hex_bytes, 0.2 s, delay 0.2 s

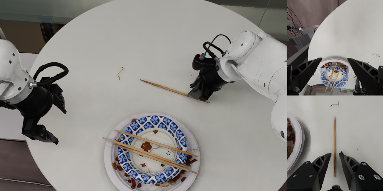R 147 789 528, -44 88 18, 38 0 92, 21. L -210 691 356, 31 95 -5, 14 0 99, 71. Camera 827, 0 84 54, 100 0 0

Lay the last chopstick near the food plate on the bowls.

7D5805838800800800B28800800800800800800000
